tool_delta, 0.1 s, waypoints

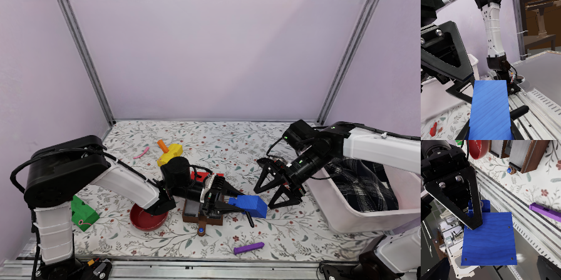R 143 452 304, -77 52 -37, 55 84 5, 93. L 77 467 296, 95 -1 -32, -30 25 -92, 36. Camera 649, 0 64 77, 100 1 0

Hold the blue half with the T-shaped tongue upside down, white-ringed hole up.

R500500500500500501501 L497499502500500499464
